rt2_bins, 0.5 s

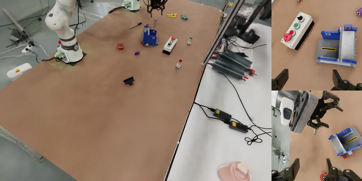R 447 -50 385, -51 32 -80, 83 -3 -55, 59. L 439 107 207, 39 -20 -90, -83 -51 -25, 88. Camera 859 -1163 863, -24 55 -80, 88 47 6

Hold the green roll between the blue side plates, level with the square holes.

0 101 137 129 148 97 132 84 144 172 117 132 145 142 1
